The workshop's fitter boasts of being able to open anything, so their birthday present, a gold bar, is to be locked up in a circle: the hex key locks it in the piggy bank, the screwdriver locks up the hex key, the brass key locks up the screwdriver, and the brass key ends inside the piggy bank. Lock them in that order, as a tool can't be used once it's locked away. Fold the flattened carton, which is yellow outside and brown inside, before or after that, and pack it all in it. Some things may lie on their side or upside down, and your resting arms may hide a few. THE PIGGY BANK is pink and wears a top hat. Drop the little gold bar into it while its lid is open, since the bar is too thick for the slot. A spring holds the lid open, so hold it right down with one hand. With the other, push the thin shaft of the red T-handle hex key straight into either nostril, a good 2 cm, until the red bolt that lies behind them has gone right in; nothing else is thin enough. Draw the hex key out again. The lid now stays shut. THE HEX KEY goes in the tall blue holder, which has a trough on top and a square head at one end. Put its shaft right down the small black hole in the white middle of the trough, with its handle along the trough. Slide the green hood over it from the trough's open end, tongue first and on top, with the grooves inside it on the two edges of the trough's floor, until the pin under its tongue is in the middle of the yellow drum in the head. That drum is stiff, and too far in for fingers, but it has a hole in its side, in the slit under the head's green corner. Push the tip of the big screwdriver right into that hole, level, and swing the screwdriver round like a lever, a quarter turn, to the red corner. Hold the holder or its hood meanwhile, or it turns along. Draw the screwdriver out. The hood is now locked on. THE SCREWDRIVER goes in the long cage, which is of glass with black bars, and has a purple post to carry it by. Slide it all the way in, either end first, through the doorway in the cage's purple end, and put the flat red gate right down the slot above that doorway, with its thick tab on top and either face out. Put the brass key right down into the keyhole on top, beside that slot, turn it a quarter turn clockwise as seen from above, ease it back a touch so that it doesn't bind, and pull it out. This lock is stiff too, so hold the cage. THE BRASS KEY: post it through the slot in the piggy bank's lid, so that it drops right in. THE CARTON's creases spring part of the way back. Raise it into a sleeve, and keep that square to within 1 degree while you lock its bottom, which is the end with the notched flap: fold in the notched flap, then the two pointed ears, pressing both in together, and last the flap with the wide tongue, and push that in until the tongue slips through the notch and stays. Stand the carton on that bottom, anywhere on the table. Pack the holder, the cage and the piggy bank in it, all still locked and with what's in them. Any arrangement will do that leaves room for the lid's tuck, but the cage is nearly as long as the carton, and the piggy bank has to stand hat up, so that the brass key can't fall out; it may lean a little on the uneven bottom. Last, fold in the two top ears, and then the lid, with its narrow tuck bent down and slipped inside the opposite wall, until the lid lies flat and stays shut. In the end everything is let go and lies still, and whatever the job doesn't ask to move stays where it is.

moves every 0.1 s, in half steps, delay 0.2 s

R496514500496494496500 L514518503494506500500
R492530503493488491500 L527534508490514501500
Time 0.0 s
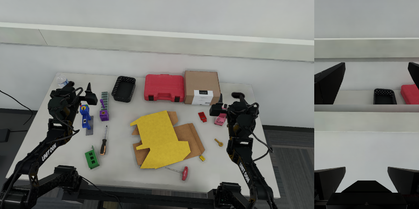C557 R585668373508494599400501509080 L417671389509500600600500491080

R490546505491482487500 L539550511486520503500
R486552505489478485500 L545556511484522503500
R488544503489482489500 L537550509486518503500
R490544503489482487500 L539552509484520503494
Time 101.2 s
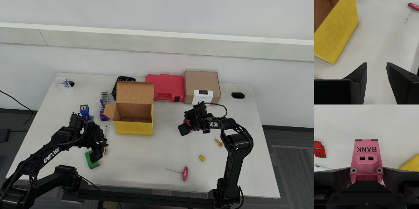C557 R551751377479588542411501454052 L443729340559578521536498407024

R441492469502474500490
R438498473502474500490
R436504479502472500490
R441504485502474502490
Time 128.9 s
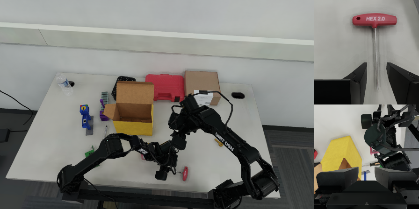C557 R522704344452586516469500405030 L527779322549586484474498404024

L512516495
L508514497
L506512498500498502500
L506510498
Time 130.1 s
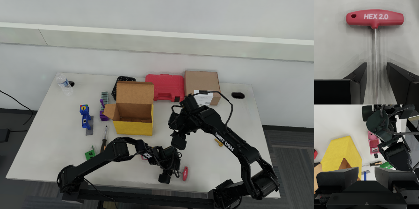C557 R522704344452586516469500405030 L530785321548587485475497403013

hold
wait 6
R502482502494506502500 L498486502500496498498
R506462502491510507500 L496470504500494496498
R510448503483518511508 L493450511501488488498
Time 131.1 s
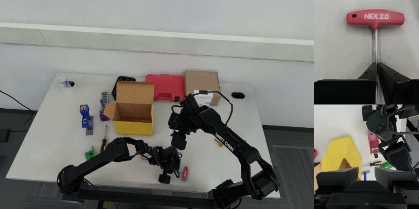C557 R522703345452586516468499405030 L530785320548586486476497403002

R514448503479520514508 L489440515501482482498
R516466505475524516505 L485436519502476476498
R517490507475524516500 L486434521502474474498
R515512509475526516500 L482432524502472474498
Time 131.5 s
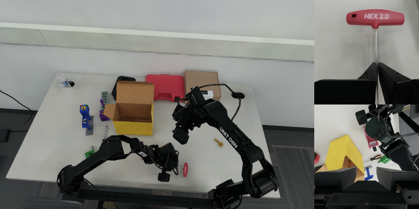C557 R525694345446583511455483412037 L529773323559580492487500401002

R515526507475526516500 L482432524502472472498
R517534507473524518500 L484432525502472472498
R517530507473524518500 L484432525502472472498
R516526505473524518500 L484432523502472472498
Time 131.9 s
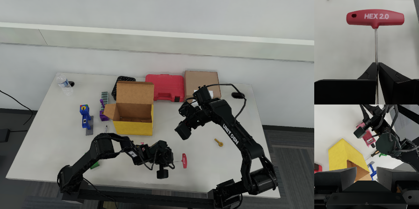C557 R529699347438578507443461428037 L526758329575566509509503400002

R516526505475524518500 L482432525502472472498
R516524505475524518500 L482432524500472472498
R518524503475524518500 L482430524502472472498
R516522501477522516500 L482434524502474474498
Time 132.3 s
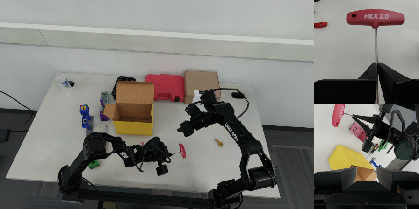C557 R532704348430571506438442448037 L523744334583550526529501404002

R514516501483518513500 L485444517502478478498
R508510499489512509500 L489458515501482482498
R506506500492508507500 L491466511501486486498
R504504500494504504500 L493470511501488488498
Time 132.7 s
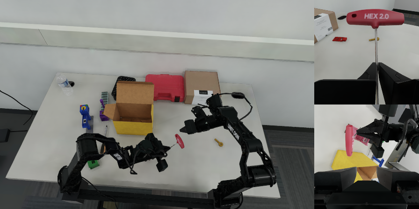C557 R535707348425566507437433461037 L521735338584538538542498409002

R502504500496504504500 L493476509499490490498
R502504500 L493478509499490490498
R502502500498502502500 L494484506500492494498
L496490504500496496498
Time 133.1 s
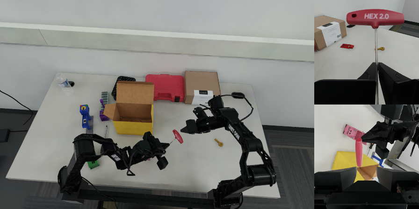C557 R535708348424564507438430465037 L520729340584532544548495413002

L496490504500496496498
L498490502502496496498
L496490504502496496498
L494490504500494496498
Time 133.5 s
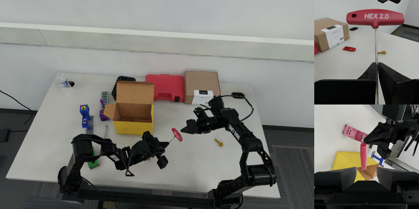C557 R535708347423564507438429466037 L520727341583529547551494414002

L496492502
L500496500
hold
hold
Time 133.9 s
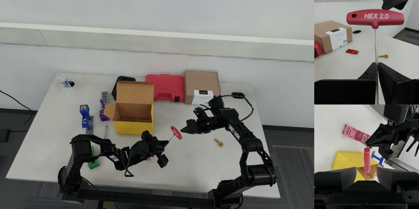C557 R535708348423564507438429465037 L519726341582528549553493416002

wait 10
R494506500
R488510501
R478514502502498498500
R478516502
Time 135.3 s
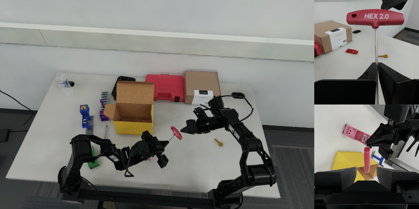C557 R534709348423564507438429465037 L519726341582528549553493415002

R484512503
R490510503
R490508503
R488510501
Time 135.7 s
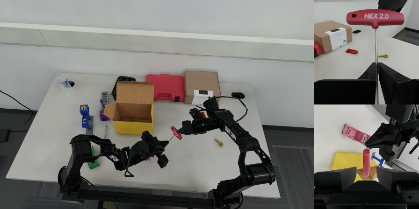C557 R531711348424564507438430464037 L519726341582528549553493415002

R492508501
R492508501
R490508501
R492508501
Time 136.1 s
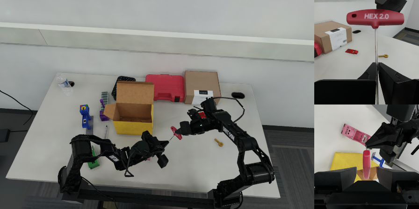C557 R529713348424564507438430464037 L519726341582528549553493415002

R496504500
R496502500
R498500502502500500463
R500500502502500500463
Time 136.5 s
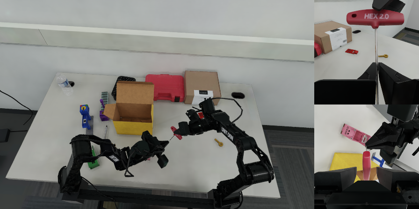C557 R528713348424564507438430464037 L519726341582528549553493415002

R500502500500500498476
R500500500500500498487
R500500502500500500487
R500500502502500500487
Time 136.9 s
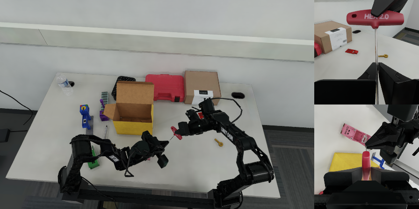C557 R528714348424565507438431464015 L519726341582528549553493415002

hold
hold
hold
hold
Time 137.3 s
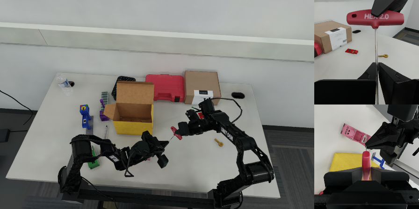C557 R528714348424565507438431464015 L519726341582528549553493415002

L498498502500500498524
L498500502500500500524
L500502500500500500518
hold
hold
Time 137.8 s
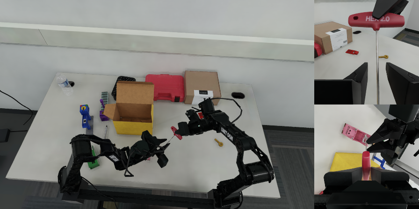C557 R528714348425565507437431464015 L519726341582528550553493416025

hold
hold
L489498493
L479494488
L477490484
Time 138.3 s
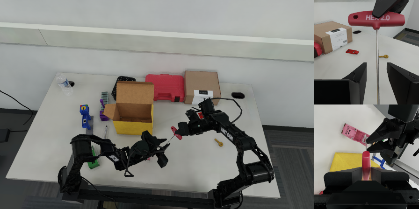C557 R528714348424565507437431464015 L518725340583528549553493415025

L479494488
L483494487
L487494491
L489496493
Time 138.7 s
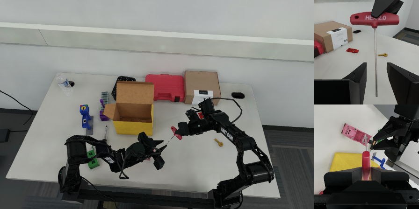C557 R528714348424565507437431464015 L514724338583528549553493415025

L496498494
L494498496
L492496497
L492496495
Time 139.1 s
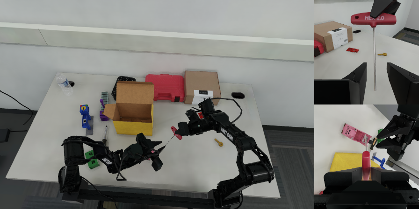C557 R528714348424565507437431464015 L513724337583528549553493415025

L494494494
L496498496
hold
hold
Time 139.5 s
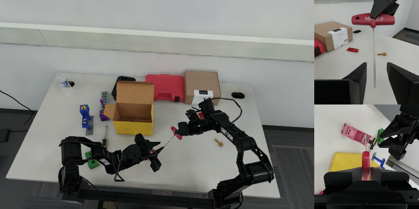C557 R528714348424565507437431464015 L511723336583527549553493415025

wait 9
R504508500492506501490 L491500507503504508500
R508518501486510503490 L481500516505506516500
R514534499478516504490 L466500521506510526508
R516540499474520504490 L454500524506514532508
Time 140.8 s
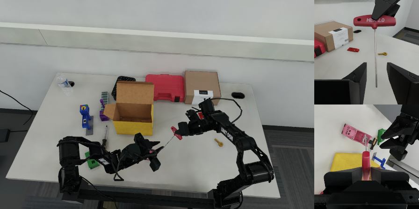C557 R529716348424565507436428471015 L508723338582532548551498414026

R518544495470524504490 L439502519507518534510
R520542494468524505490 L433500513507520534506
R517540493470522504490 L430498503504522530507
R515536493472520504490 L427500496500522526500
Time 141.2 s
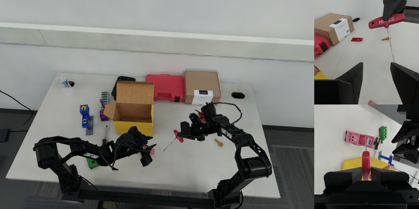C557 R532723347424564506436424493015 L498723341579546540541510409037

R511526493480516504490 L443500492499516518500
R511528491478518504490 L445506490497520516500
R515534489474520504490 L437514487496526520500
R509524493480514504490 L455512489495520514500
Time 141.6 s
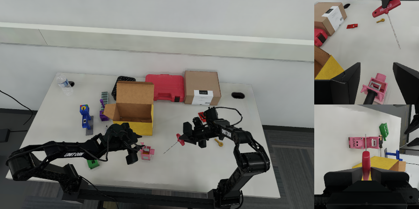C557 R535730345423563506438423516015 L484723340576559527524513404041

R511522491480514504490 L476532502495522508500
R513528487476518504490 L481554516491526507500
R511524489480516504490 L485540511492520505500
R507518491484512503490 L495542510494518498500
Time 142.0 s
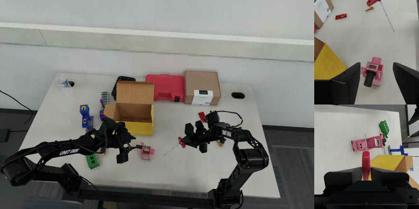C557 R538735343422562505443426535015 L477730340575565511507509401041

R507518489484512503490 L496556520492518495500
R511524487480516504490 L494568525492522495500
R513528483474520506490 L492566523491520493500
R514530479470522506490 L487568519489518489500
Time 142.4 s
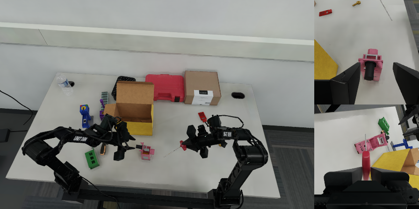C557 R539739340421562505448429547015 L476739343577564499496503400041

R512530475468524506490 L489548513493512491500
R512528475468524506490 L494526506498506494500
R512526475468524506490 L500510500
R512526475466524507490
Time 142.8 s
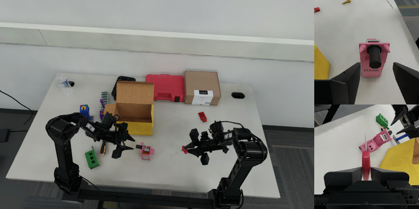C557 R541744336420559506460439568015 L475749345580559489488498401041

R510526473467524509490
R508522473469524508490
R506522473469522508490
R504522478469522508490
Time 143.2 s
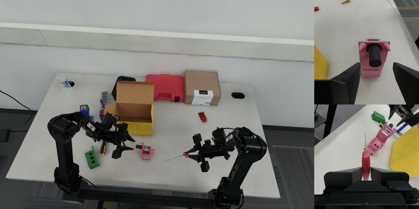C557 R543749330418557507477456587015 L475749345580558489488498401041

R497528492469522508490
R490532505468522506490
R481538520468522506490
R478538526472520506490
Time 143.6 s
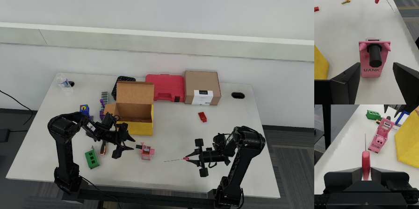C557 R543754328416554507491473596015 L475749345580558489488498401041

R482528524480514506490
R483522517484510505490
R485522513486508505490
R485518515486508503490
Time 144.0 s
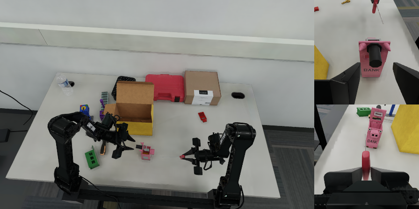C557 R539760332416553508502489599015 L475749345580558489488498401041

R489516511488506503490
R491512509492506503490
R496508504
R494506500494502500490
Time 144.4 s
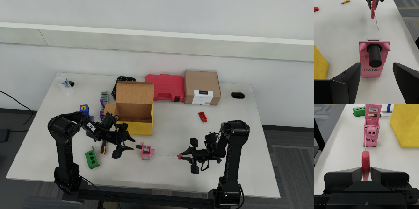C557 R537763334415552508507496600015 L475749345580558489488498401041

R494508502494502500490
R492508505494502502490
R494510506494504502490
R494508504494504502490
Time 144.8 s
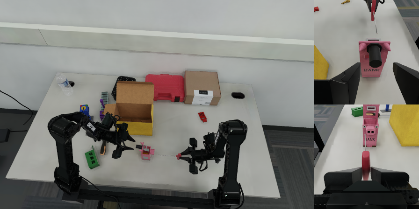C557 R536764335415552508509500600015 L475749345580558489488498401041

R496504500
hold
hold
hold
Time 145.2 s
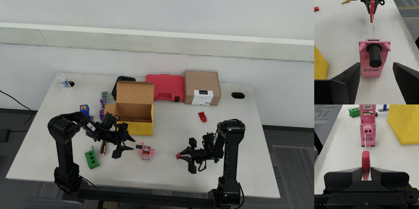C557 R535765336414551508511503599015 L475749345580558489488498401041

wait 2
L506504502
L514510499
L520516498
L522518496
L520516496
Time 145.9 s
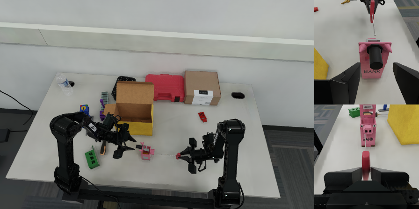C557 R535765336414551508511503599015 L477751345580558489487498401041

L516514497
L510508499
L506504500
L504502500500500498471
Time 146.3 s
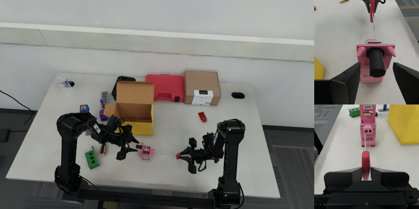C557 R535765336414551508511503599015 L480754344580558489487498401041

L500502500500500498471
L500502500500500500482
L500500500500500500494
L500500498500500500494
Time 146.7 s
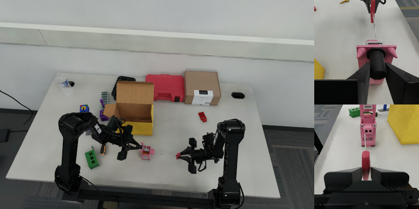C557 R535765336414551508511503599015 L481754344581558489487499401018

L498502498500500502494
L502500498501498510504
L504498500501498516500
L510496499502500526500
L510496499503498534500
L514496499503498538500
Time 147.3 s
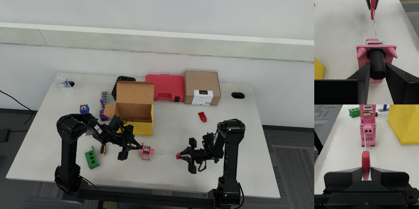C557 R535765336414551508511503599015 L482754344575566490487499401018

L514498499503498538500
L512498499503498538500
L514498499505498538500
L512502497505498540500
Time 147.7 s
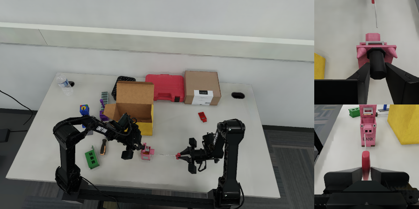C557 R535765336414551508511503599015 L484753344554584492488498401018

L512500499503498540500
L514502499503498538500
L514502499505498538500
L512504497503498540500
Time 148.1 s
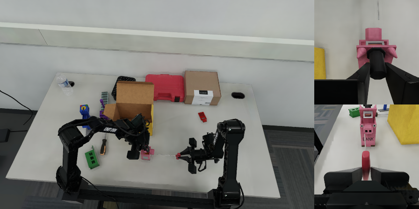C557 R535765336414551508511503599015 L486754344529595495488498401018

L510506499503498540500
L510506499505498540500
L508508499505498540500
L508506497503498538500
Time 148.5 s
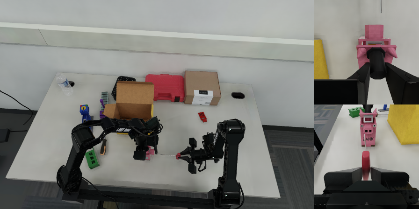C557 R535765336414551508511503599015 L488755343499600498489498401018

L508506499503498538500
L508508497505500538500
L508508497505500538500
L504508500503498532500
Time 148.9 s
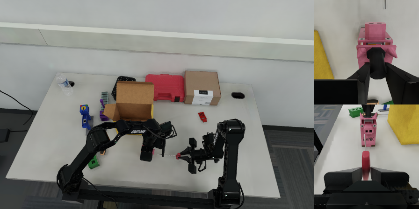C557 R535765336414551508511503599015 L490756343476597501489498401018

L504508498502498526500
L500508498501500518500
L500508500501500510500
L500508500
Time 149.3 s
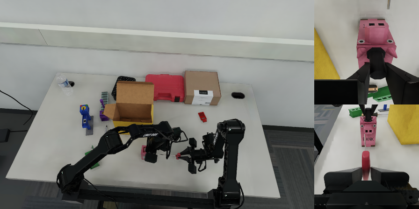C557 R535765336414551508511503599015 L491757343458591503490498401018

L498508500
L498508500
L498508498
L498508500
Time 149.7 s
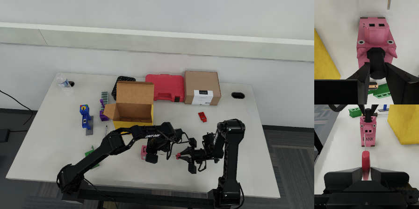C557 R535765336414551508511503599014 L491757343457590503489499401018

L498508500
L498508500
L498508500
L498506500
L496508500
L498506498
L498506498
L498508500
L498506500
L498506500
L498508500
L498506500
L498508500
L498508498
L498510500
L498510500
L498508500
L498508500
L498510498
L498510500
L498508500
L498508500
L498508500
L498510498
L498510500
L496510498
L496508500
L498510500
L498510500
L498508500
R496502500 L498508500
R490502501502502502490 L498508500
R488502503 L498508500
R490502503502504502490 L496510500
R492500503 L496510498
R496500502 L498510498
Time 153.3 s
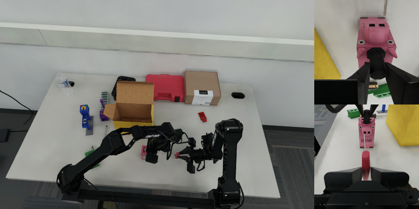C557 R533766336414550510512501599014 L491757343457590503489498401018

R498500500 L498510500
L498508502
L498508500
L498508498
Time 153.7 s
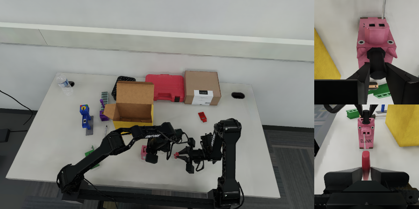C557 R532766337414550511513500599014 L491757343457590503489499401018

L496508500
L496510500
L496510498
L498508500
L498508500
L498510500
L498510498
L498508500
L496508500
L496508500
L498508500
L496510500
L496510500
L498510498
L498510500
R496500500 L498510500
R496500498 L498508500
R492502499 L498508500
R490502499498502500490 L498508500
R488502499 L498508500
R490500499 L498508500
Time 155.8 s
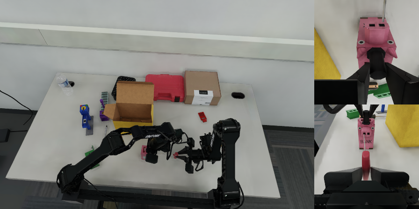C557 R531766337414550511513500599014 L491757343457590503489498401018

R488500501 L498510498
R488500501 L498510498
R488500501 L498508500
R490500499 L496508500
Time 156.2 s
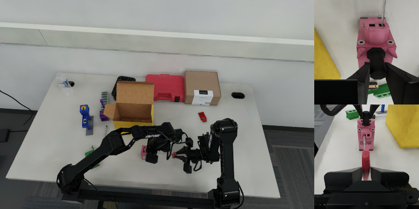C557 R529766337414550511513501599014 L491757343457590503489499401018

R490500501 L498510500
R488500499 L496510500
R488500501 L498508500
R488500499 L498508500
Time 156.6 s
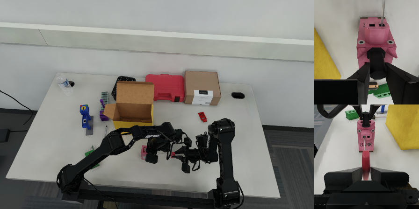C557 R527766337414550511514501599014 L491757343457590503489499401018

R490500501 L498508500
R490500501 L498508500
R492500501 L496508500
R496500500 L496510500
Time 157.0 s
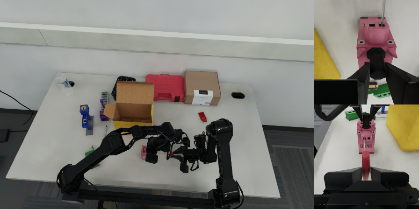C557 R525766337414551511514501599014 L491757343457590503489499401018

L498510500
L498508498
L498508498
L498510500
L500508498
L498510498
L498510500
L498508498
L498508498
L498508500
R498502496 L498508500
R498500498 L498510498
L498510498
